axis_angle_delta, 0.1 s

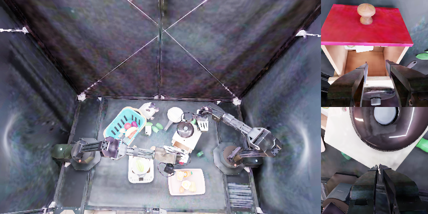R 147 -253 142, -24 10 -97, 97 2 -24, 0. L 25 -119 105, 37 -15 -92, 36 93 0, 29. Camera -228 -6 1225, 44 0 -90, 3 -100 2

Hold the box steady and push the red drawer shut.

right position: 0.3 0.0 -1.6; rotation: -0.45 0.41 -0.80 0.3
left position: -5.6 1.7 4.2; rotation: -0.45 -0.80 -0.40 7.9; gripper: 1.9
